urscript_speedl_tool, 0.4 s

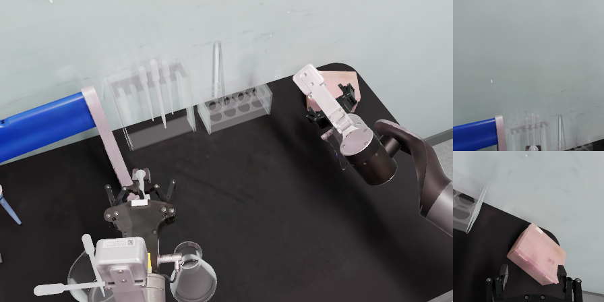R 215 691 601, -5 47 88, 76 -56 34, 70. L -115 502 297, -10 -6 99, 100 2 10, 7. Camera 796, 0 83 56, 100 0 0

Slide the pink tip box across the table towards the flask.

speedl(in_tool([0.000, 0.000, 0.000, 0.00, 0.00, 0.00]), a=5) # right
rq_move(0) # right
speedl(in_tool([0.005, -0.108, -0.098, -0.10, 0.00, 0.01]), a=5) # left
rq_move(255) # left
